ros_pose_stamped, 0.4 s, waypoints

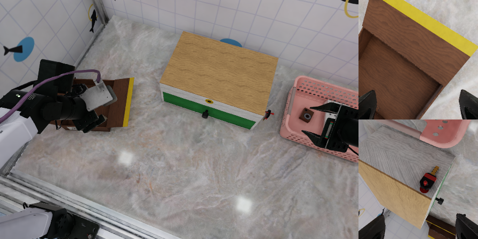R 475 -237 202, 40 53 -74, -86 -6 -51, 60. L 328 331 140, 45 -6 -89, -58 -77 -24, 72. Camera 144 0 753, 36 14 -92, 35 -94 0
right_pose: {position: {x: 0.4746, y: -0.2374, z: 0.2021}, orientation: {x: -0.729, y: 0.585, z: 0.010, w: 0.357}}
right_gripper: {position: 0.0600}
left_pose: {position: {x: 0.3281, y: 0.3307, z: 0.1399}, orientation: {x: -0.914, y: 0.333, z: -0.228, w: 0.051}}
left_gripper: {position: 0.0722}

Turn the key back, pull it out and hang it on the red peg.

right_pose: {position: {x: 0.4648, y: -0.2369, z: 0.2132}, orientation: {x: -0.731, y: 0.580, z: 0.019, w: 0.359}}
right_gripper: {position: 0.0602}
left_pose: {position: {x: 0.3281, y: 0.3307, z: 0.1402}, orientation: {x: -0.915, y: 0.333, z: -0.224, w: 0.049}}
